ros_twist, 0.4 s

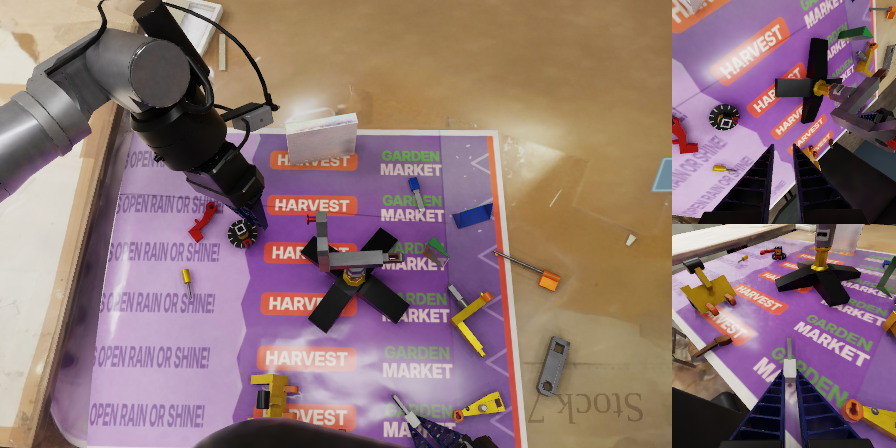R 178 -118 13, 54 71 -46, 79 -62 -2, 14. L 395 162 132, -17 -45 -88, -30 -83 48, 23. Camera 153 -4 862, 34 7 -94, 21 -98 0

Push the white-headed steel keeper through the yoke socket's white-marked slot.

right_twist: {linear: {x: 0.027, y: 0.029, z: 0.127}, angular: {x: 0.36, y: 0.25, z: -0.13}}
right_gripper: {position: 0.000}
left_twist: {linear: {x: 0.000, y: 0.000, z: 0.000}, angular: {x: 0.00, y: 0.00, z: 0.00}}
left_gripper: {position: 0.024}
